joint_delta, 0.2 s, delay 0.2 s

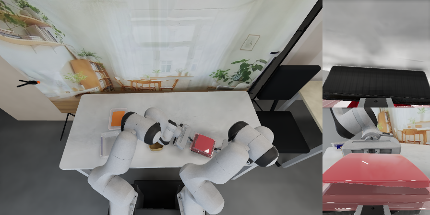R joints -52 37 -5 -130 54 98 -121, 304 -426 42, 36 88 -31, 91 -41 -9, 0. L joints -29 46 -8 -112 -91 116 17, 374 -251 43, -37 -87 -31, 93 -37 -7, 0. Camera -148 -40 1255, 57 2 -82, 2 -100 -1

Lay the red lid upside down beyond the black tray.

R511469507461521522500500 L490498495507491515483500
